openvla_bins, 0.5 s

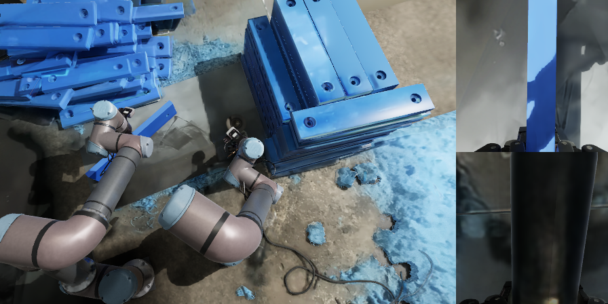R 60 -34 1294, -11 -8 99, -96 26 -8, 66. L -438 -58 1253, 0 29 96, -72 -67 20, 27. Camera 1265, 0 -29 -96

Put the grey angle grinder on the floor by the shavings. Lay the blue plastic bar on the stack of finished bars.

136 140 82 128 123 107 71 116 107 82 147 122 139 0
